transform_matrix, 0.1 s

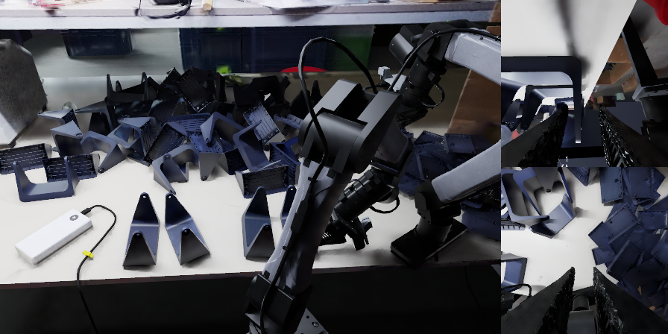R 192 -285 211, 31 -13 -94, -28 -96 5, 29. L 127 30 67, 31 61 -72, -87 49 4, 46. Camera -252 432 616, 69 -46 -57, -55 -83 0
right matrix: 0.910 -0.278 0.309 0.192 -0.247 -0.960 -0.134 -0.285 0.334 0.046 -0.942 0.211; gripper: 0.029
left matrix: -0.375 -0.873 0.313 0.127 -0.621 0.487 0.614 0.030 -0.688 0.036 -0.725 0.067; gripper: 0.046

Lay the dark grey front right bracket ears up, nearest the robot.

right matrix: 0.920 -0.209 0.332 0.209 -0.179 -0.977 -0.119 -0.279 0.349 0.051 -0.936 0.210; gripper: 0.028
left matrix: -0.436 -0.874 0.212 0.108 -0.790 0.485 0.375 -0.011 -0.431 -0.004 -0.902 0.117
